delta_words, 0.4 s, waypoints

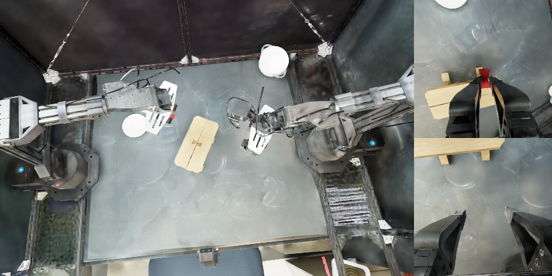R 113 759 250, -37 92 6, 40 10 91, 56. L -131 724 317, 1 97 23, 38 -22 90, 10. Camera 923, -1 95 31, 100 2 0

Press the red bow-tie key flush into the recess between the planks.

R left 65 down 32 near 20 tipaway 5 ccw 2 open 1 L right 0 tipaway 0 close 10
